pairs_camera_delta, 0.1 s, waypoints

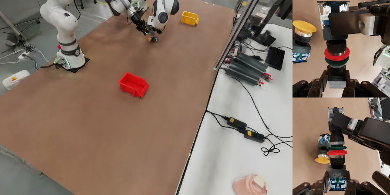R -3 -564 1393, 62 76 19, 40 -9 -91, 34. L 79 -616 1429, -11 -21 97, -54 -81 -24, 37. Camera 865, 6 -60 -80

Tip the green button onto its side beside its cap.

R: position x=+3 y=-1 z=+1 rotation rx=+0.2 ry=-0.8 rz=+0.5 grip=-34 | L: position x=-2 y=+3 z=+0 rotation rx=-0.2 ry=+0.0 rz=+0.2 grip=-37
